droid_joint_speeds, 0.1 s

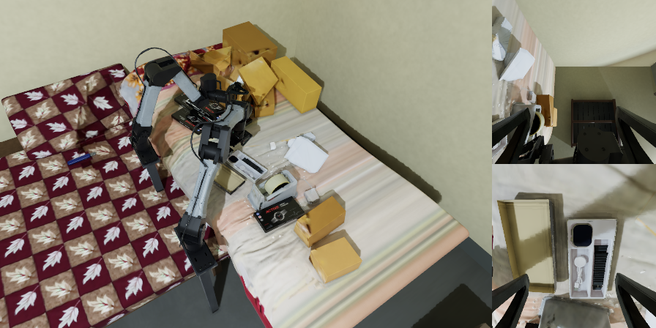R joints 40 146 130 -76 -7 -66, 357 46 136, -10 8 -99, 96 28 -7, 98. L joints 3 119 54 63 51 -89, 492 176 265, 67 -74 -2, 2 -1 100, 98. Camera -81 -777 1150, 33 55 -77, 86 -52 0

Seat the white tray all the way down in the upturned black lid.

[0.00, -0.02, -0.02, 0.01, 0.00, 0.00, 0.00, 0.00, 0.00, 0.00, 0.00, 0.00, 0.00, 0.00]
